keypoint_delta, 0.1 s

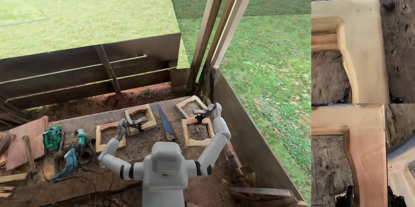R 397 1261 621, -44 89 -10, -2 11 99, 55. L -168 1307 577, 46 87 17, 31 2 -95, 59. Camera 1337, -2 83 56, 100 2 0

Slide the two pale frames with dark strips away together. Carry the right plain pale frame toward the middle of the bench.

R500500499499503539501495459 L492498515485501542509501466
